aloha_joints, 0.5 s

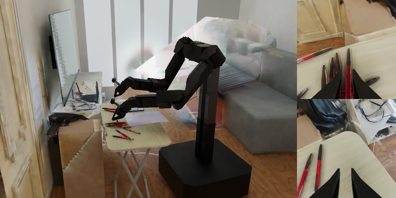R joints -26 11 14 -82 0 -45 70, 538 -308 93, 54 -38 -75, -58 -82 1, 19. L joints 49 -9 -60 54 48 12 -36, 633 23 49, 64 -31 -71, -42 -91 2, 18. Camera 988 1685 803, -32 -88 -34, -94 34 0
[0.853, -0.154, -1.045, 0.937, 0.839, 0.212, -0.625, 0.18, -0.458, 0.186, 0.243, -1.423, -0.003, -0.791, 1.230, 0.19]

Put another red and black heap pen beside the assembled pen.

[0.842, -0.152, -1.055, 0.933, 0.828, 0.211, -0.621, 0.20, -0.458, 0.186, 0.243, -1.423, -0.003, -0.791, 1.230, 0.20]
